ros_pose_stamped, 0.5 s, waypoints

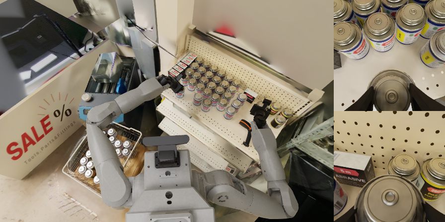R 507 -652 108, 77 -48 -42, -53 -85 1, 61. L 698 -126 130, 34 -56 -76, -87 -50 -2, 43. Camera -104 -5 1197, 50 -1 -87, -6 -100 -2
right_pose: {position: {x: 0.5070, y: -0.6522, z: 0.1076}, orientation: {x: 0.810, y: -0.231, z: 0.517, w: 0.151}}
right_gripper: {position: 0.0615}
left_pose: {position: {x: 0.6979, y: -0.1265, z: 0.1299}, orientation: {x: 0.810, y: -0.474, z: 0.304, w: 0.165}}
left_gripper: {position: 0.0433}

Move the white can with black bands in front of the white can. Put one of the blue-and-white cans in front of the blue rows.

right_pose: {position: {x: 0.5053, y: -0.6633, z: 0.0742}, orientation: {x: 0.810, y: -0.241, z: 0.510, w: 0.159}}
right_gripper: {position: 0.0205}
left_pose: {position: {x: 0.7190, y: -0.1556, z: 0.1176}, orientation: {x: 0.810, y: -0.476, z: 0.300, w: 0.163}}
left_gripper: {position: 0.0000}
